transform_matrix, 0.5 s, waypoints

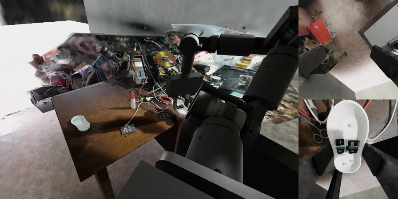R 232 -629 66, -1 1 -100, -69 -72 0, 53. L 435 417 -24, -6 0 -100, -68 -73 4, 86. Base. Head -62 35. Camera 104 -64 488, 39 -72 -57, -88 -48 2
right matrix: 0.720 -0.694 -0.010 0.232 -0.694 -0.720 0.009 -0.629 -0.014 0.000 -1.000 0.066; gripper: 0.053
left matrix: 0.731 -0.680 -0.063 0.435 -0.681 -0.732 -0.002 0.417 -0.045 0.044 -0.998 -0.024; gripper: 0.086
base: 0.000 0.000 0.000
head: -1.076 0.613

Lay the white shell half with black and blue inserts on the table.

right matrix: 0.521 -0.853 -0.002 0.335 -0.853 -0.521 -0.004 -0.563 0.002 0.003 -1.000 0.152; gripper: 0.049
base: 0.000 0.000 -0.001
head: -1.075 0.613
